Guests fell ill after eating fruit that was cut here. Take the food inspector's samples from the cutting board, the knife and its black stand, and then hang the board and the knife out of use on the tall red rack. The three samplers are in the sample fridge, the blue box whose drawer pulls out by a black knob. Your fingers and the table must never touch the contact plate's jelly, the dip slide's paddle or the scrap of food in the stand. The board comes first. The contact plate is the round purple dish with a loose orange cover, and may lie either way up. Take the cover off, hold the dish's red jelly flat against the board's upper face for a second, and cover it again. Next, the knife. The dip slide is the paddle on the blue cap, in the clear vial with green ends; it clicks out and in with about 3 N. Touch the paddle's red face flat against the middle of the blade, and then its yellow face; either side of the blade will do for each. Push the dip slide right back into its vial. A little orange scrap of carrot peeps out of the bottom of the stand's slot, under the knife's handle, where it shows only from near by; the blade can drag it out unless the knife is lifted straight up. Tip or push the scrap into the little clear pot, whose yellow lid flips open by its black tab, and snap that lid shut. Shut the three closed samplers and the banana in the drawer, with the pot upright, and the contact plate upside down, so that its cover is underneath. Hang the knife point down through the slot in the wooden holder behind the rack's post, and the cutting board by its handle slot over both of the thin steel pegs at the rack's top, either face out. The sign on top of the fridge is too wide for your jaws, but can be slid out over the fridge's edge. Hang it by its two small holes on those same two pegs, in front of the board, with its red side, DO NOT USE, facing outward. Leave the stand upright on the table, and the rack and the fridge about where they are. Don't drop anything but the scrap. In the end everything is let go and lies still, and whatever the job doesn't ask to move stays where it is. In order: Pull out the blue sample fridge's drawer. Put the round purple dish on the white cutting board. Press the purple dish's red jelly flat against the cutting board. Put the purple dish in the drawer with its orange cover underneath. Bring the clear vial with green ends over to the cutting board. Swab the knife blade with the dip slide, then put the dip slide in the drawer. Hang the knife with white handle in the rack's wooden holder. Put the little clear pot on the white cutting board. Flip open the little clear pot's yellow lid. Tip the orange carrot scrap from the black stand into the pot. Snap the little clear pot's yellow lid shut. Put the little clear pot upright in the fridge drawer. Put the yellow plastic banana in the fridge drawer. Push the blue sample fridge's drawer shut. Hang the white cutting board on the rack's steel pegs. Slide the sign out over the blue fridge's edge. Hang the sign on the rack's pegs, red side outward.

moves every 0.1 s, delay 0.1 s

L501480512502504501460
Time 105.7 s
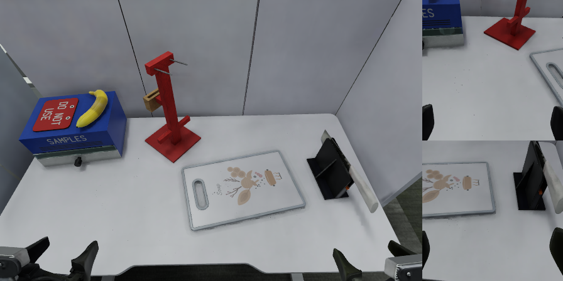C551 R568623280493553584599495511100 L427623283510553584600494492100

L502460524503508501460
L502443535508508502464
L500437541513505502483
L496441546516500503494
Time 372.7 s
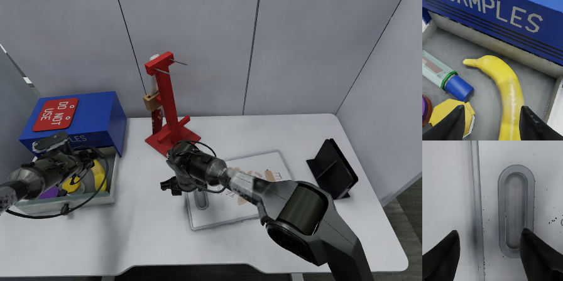C551 R479664331497599516598500519048 L394649345466577554585501552046

L495487475510523510496
L495490473509523511500
L495497470508522511500
L495503468507521511500
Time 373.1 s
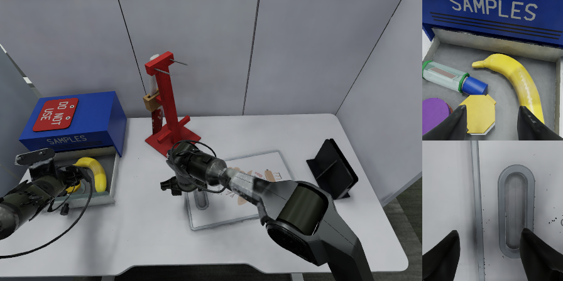C551 R479664331497599516598500519048 L390647335473569567594506532043

L497504474506517509500
L498509476505513505500
L497513477504510503500
L497515477504509501500
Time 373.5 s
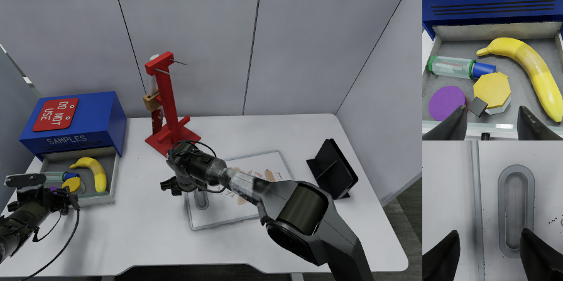C551 R479664331497599516598500519048 L388651324479564574598512518042

L499512484503508501500
L501511488503505498500
L501511491502503496500
L500511492502502495500
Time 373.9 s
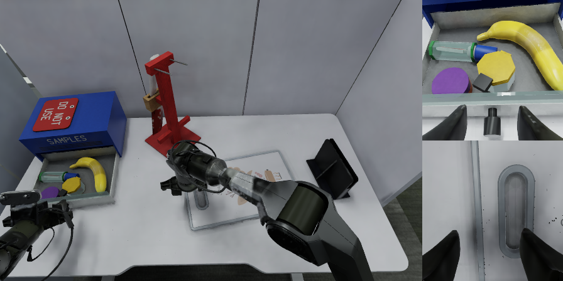C551 R479664331497599516598500519048 L386656317483563576599510514042

L500510494502502495500
L501507495502502496500
L501506496503501497500
L501505497502501497500
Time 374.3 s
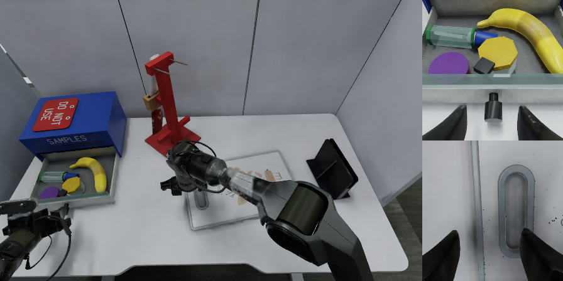C551 R479664331497599516598500519048 L386660314487564576599504514042

L501504498502501497500
L500504498502501497500
L501503498503501498500
L502501500502501499500
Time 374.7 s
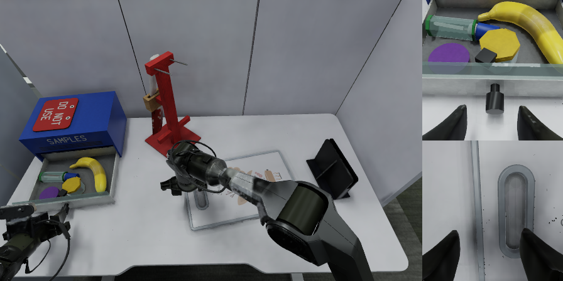C551 R479664331497599516598500519048 L385662312488564576599501514042

L502499502
L501498503
L501498502
L501497502
L501498502
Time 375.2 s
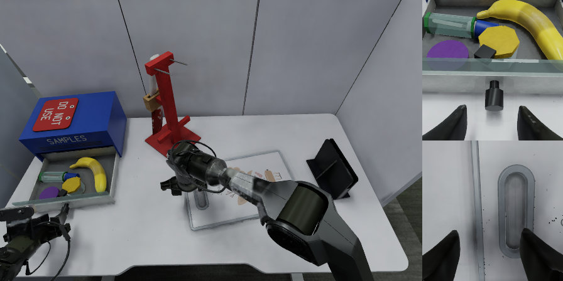C551 R479664331497599516598500519048 L385663312489564576599501514042

L501498502
hold
hold
hold
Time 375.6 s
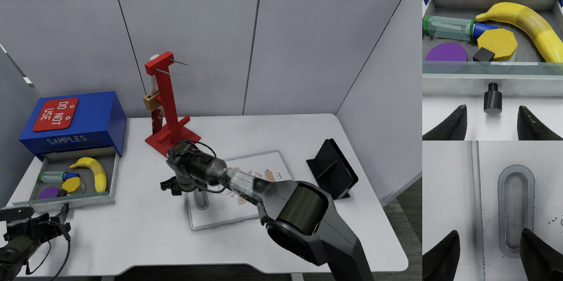C551 R479664331497599516598500519048 L386662313489563577599500514042

R499515503500499500500 L498506508
R498530505 L497513517
R498531504500498500500 L497512517
R497527504 L494511520
R497520506 L493510524
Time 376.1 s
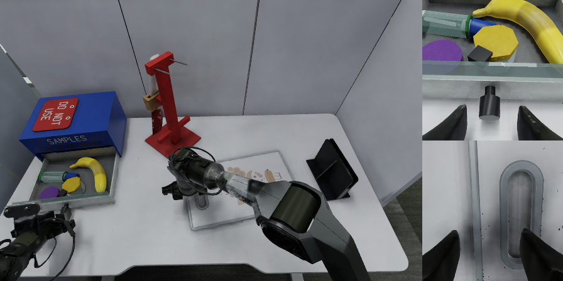C551 R479672331498599514598499520048 L386666316490564576599499514042

R497517507 L493507527502501502500
R498517507 L493502528
R499512505 L492498535
R500507505 L492496542
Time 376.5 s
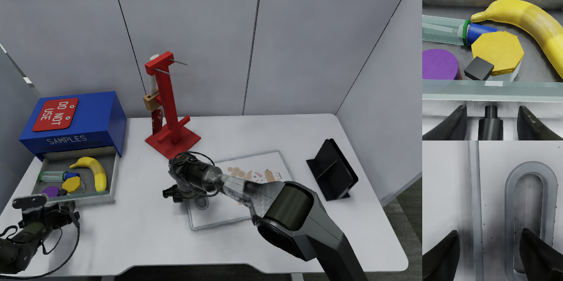C551 R479677331498599514598499520048 L385669324490563577599500514042

R500503504 L493496533
R500502505501499500460 L493496534
R500502504501499500460 L493497537
R499501504501499501465 L494497531
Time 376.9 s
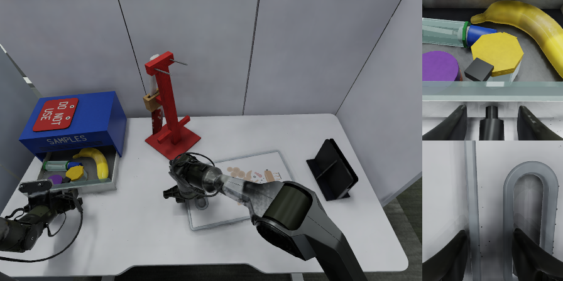C551 R479678331498599514598499520035 L383669335490563577599501513042

R499501504501499501465 L493497534
R499501504501499500465 L493497538
R499501504 L494497531
R499501503 L494496533
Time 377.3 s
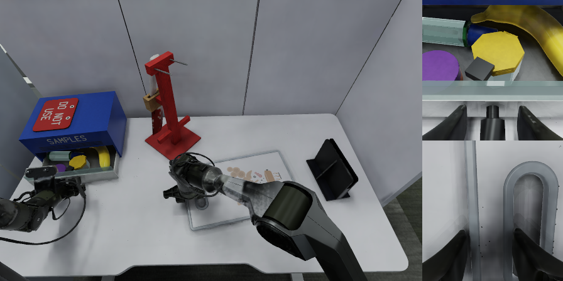C551 R479678331498599514598499520036 L381669347490563577599501512042

R499501503 L494496533
R499501502 L494496532
R499501502 L495496528
R500501502 L496496524
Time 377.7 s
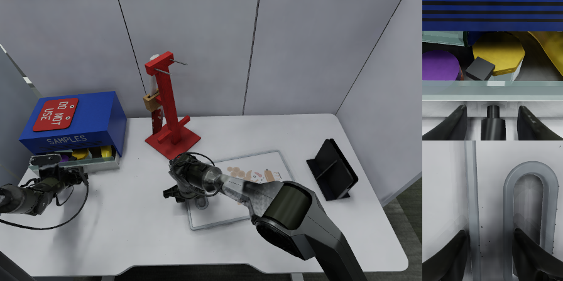C551 R479678332498599515598499520036 L380669355490563577599501513042

R499501502 L496496522
L497496519
L497496516
L497496514
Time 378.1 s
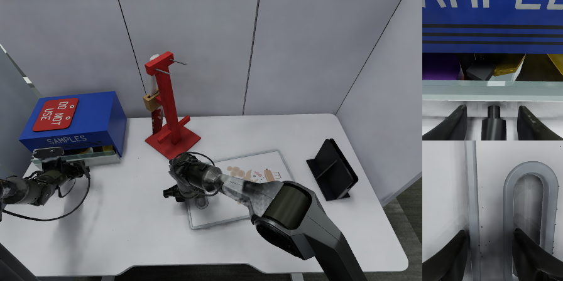C551 R479678332498599515598499521036 L379669360489563577599501513042

L498496513
L498496513
L498496513
L498496511
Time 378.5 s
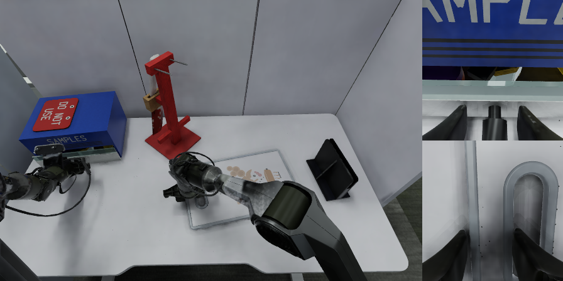C551 R479678332498599515598499521036 L378669363489563577599501513042

L499496508
L499496506
L500496505
L500496505
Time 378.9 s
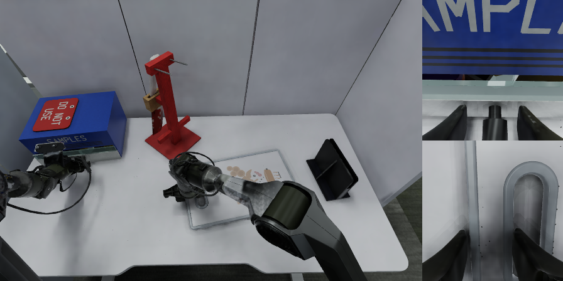C551 R479678332498599515598499521036 L378669364489563577599501513042

L500496505
L500496504
L500496503
L500497502
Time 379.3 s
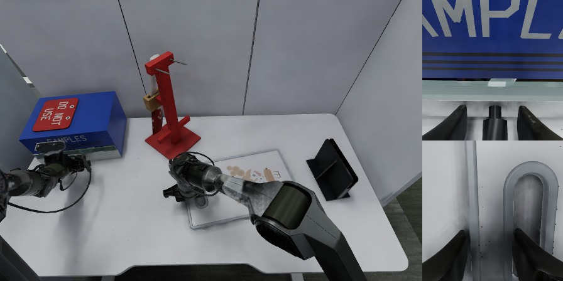C551 R478678332498599515598499521036 L378669365489564576599501513042

L500497502
L500497502
L500497502
L500497502
L500497502
L500497502
L500498501
L500498501
L500498501
L500498501
L500498501
L500498501
R502493501500502503490 L501486492502500501500
R504487502499503505490 L503475482
R506482503499504506490 L504468475
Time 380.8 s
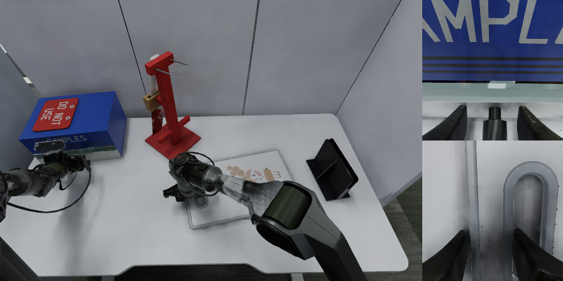C551 R479678333497599516598500522036 L378664365489561579599502513042

R507475504498506508490 L503470474499498503500
R507470504498508509490 L500473477498496505500
R505465504498509510490 L497474481498495507500
R502460503498510511490 L496474488499494507500
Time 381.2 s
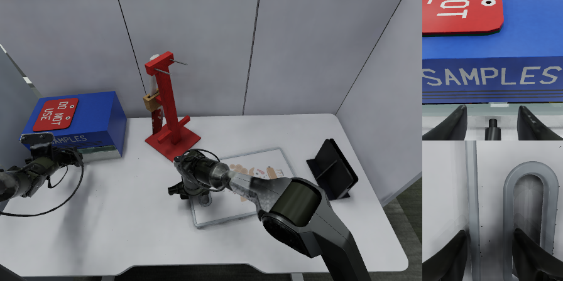C551 R482675334493599514598504521036 L379648362485555582599507514042

R502457503498511512490 L496474494499493508500
R502456502498511512490 L494474498499493508500
R505447503497512515490 L491466507499492508527
R507438504497513519490 L488460514499491507527
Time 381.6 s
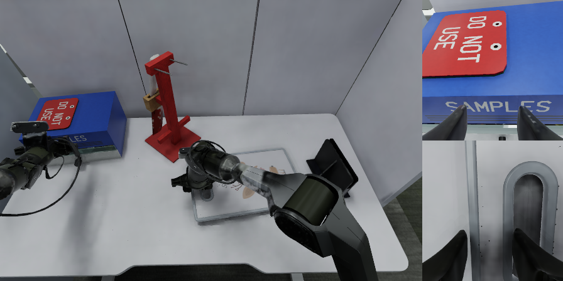C551 R483668336486598514598512517036 L378635364475549584597516520053

R509431506497513521490 L485462525497491503516
R509428506497513522490 L483467531495491500500
R507433505497511521490 L482484534493494496500
R505438502497510519490 L483502533490497493500
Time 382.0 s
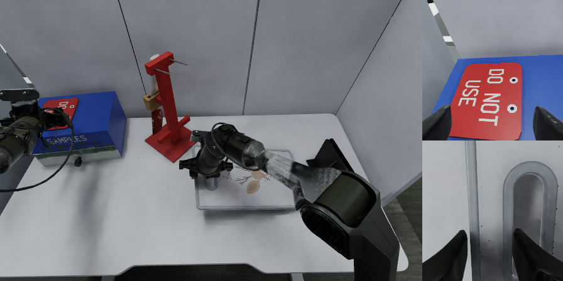C551 R487655340472595514596527509036 L374618374466544583594519528069

R503442500497508518490 L485513532489499492500
R502443498497508518490 L485521532490501491500
R503442497497507518490 L484524533491502491500
R502442497497507518490 L484526533492503491500
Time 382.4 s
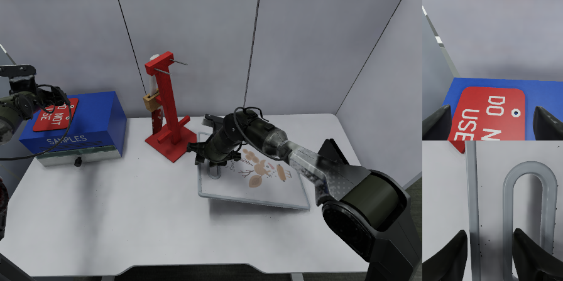C551 R490644343459590516591540504036 L371615388469549582595514527069

R502442496497507519490 L483529533493504491500
R502441496497506519490 L483532533494505492500
R501440496497506520490 L483533532495506493500
R501439495498505520490 L484536531497507494500
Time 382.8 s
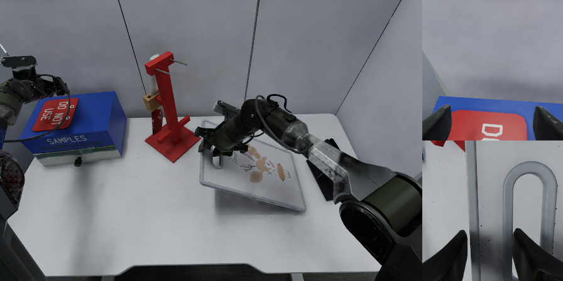C551 R493633347447583519584554498036 L366619404478552583597507521069

R500438495498505521490 L484537531498508494500
R499437495498505522490 L484537531499509495500
R500433497499505524490 L489531518498506496500
R501428498500505526490 L494525505496503497500
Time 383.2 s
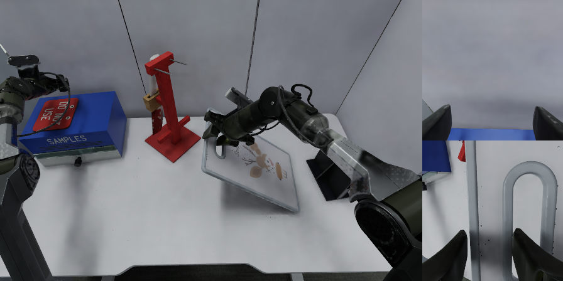C551 R496623350437574523575566494036 L362625415487549586599502514069

R499436495500503523490 L497519497495501497500
R499435495501503525490 L497515495496501498500
R500433496502503527490 L497516495495501498500
R501430498503503530490 L496518495495500498500
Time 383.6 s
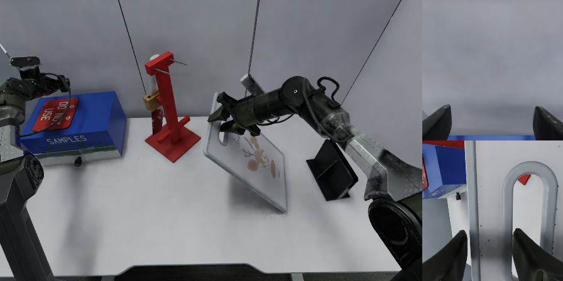C551 R498613353427562527562578490036 L362626416488549586599502513069

R501429499504504531490 L496516495495500498500
R502432501505504532490 L497512496497500499500
R503436500505503531490 L498508497
R500440500506504531490 L499504499
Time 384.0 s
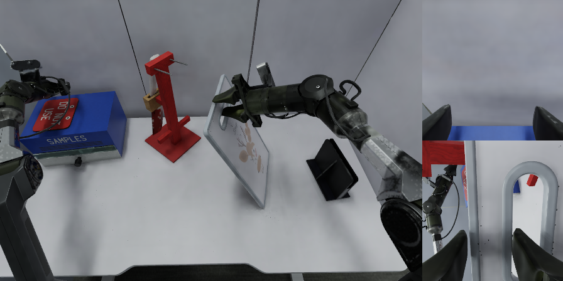C551 R500600359415537536536593491036 L361630414489553584599501512069

R497443501507505530490
R484447504507510524490 L501497501
R472449507506515518490 L500497501
R465451506505516513490 L500497501
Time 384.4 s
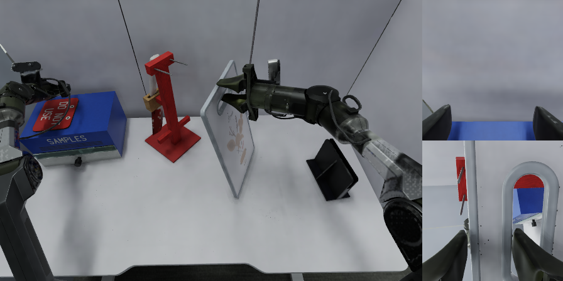C551 R500595365415520549519598492036 L361631414489554584599501512069

R466450502505514511490 L500497501
R471449499505511511490 L500498501
R480449493505505511490
R484448491506504510490
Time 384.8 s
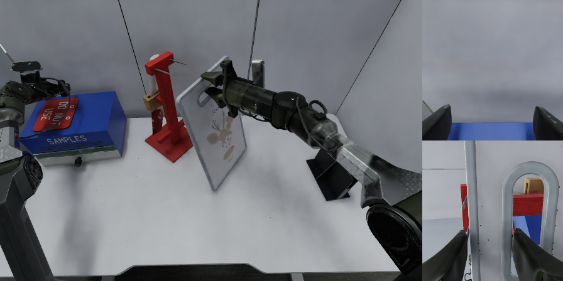C551 R491595372427519566516598489036 L361630414489553584599501512069

R485447490506502510490
R486446490506502510490
R485445488507501510490
R486445486507500510490
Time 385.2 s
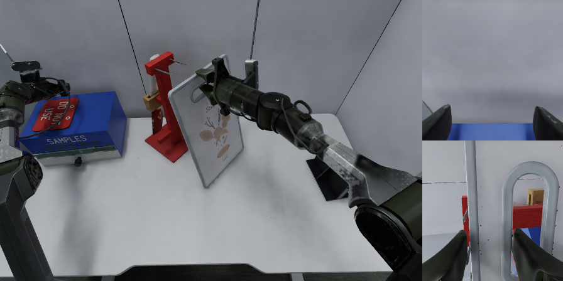C551 R488595375434519572514598488036 L361630414489553584599501512069

R487444485507499510490
R488443486507499510490
R488443486507499510490
R491445484508498509490
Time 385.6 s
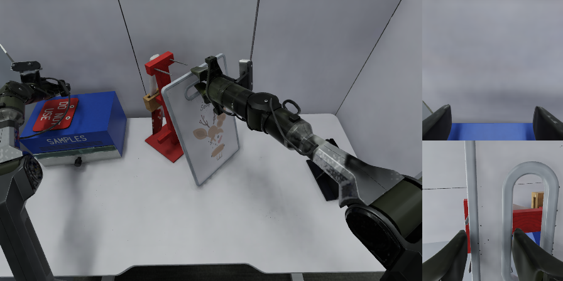C551 R484594377437518576512598487036 L361630414489553584599501512069

R494446483508497508490
R497446483508496508490
R497446483507496509490
R497445482507495509490
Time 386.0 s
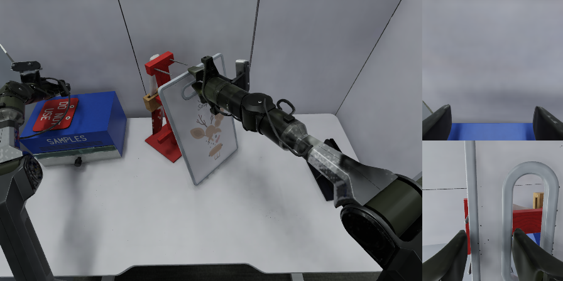C551 R484594377439518577512598487036 L361630414489553584599501512069

R497445481507495509490
R497451482507495507490
R498462485506496505490
R498479490503497503490
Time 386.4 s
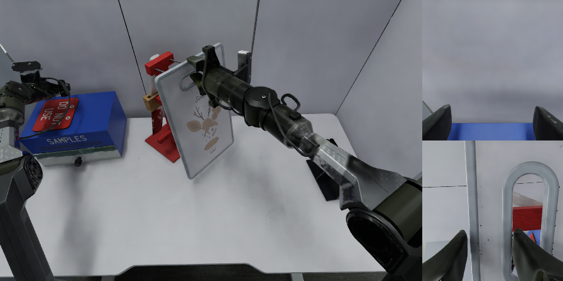C551 R484584375437510577507599492036 L361630414489553584599501512069

R498496496
R499505501
R500507502
R500506502
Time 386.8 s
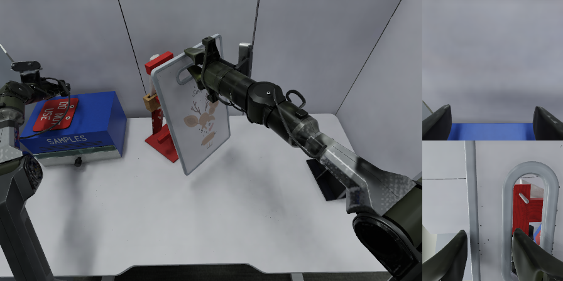C551 R483579372435507575505600495036 L361630414489553584599501512069

R500506502
R500505502
R500504502
R500503502
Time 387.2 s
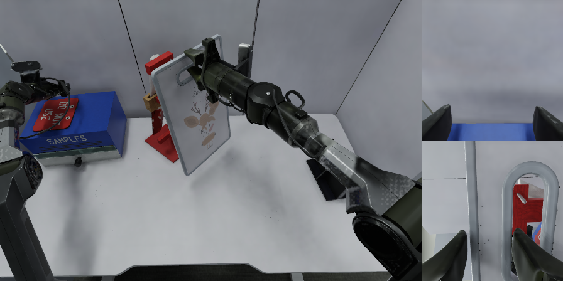C551 R483580373435508575505600495036 L361630414489553584599501512069

R501502501
hold
hold
hold
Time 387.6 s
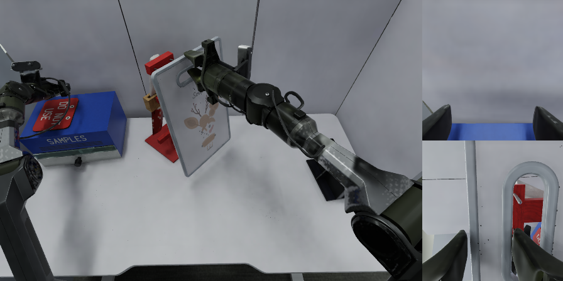C551 R483581373435508575506600494036 L361630414489553584599501512069

hold
hold
R490499502501498500490 L501512500
R479499504501496500490 L500523501
R475500509502496501490 L500527500
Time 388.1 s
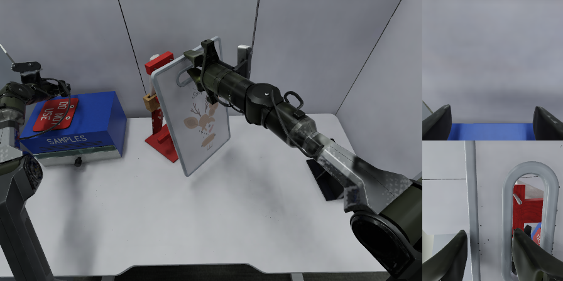C551 R481581374434508575505600494036 L361633414489553584599501512069

R473502511502496501490 L500521500
R475502513502498502490 L500518500
R477501514502499503490 L500517500
R478499514502500503490 L500513499
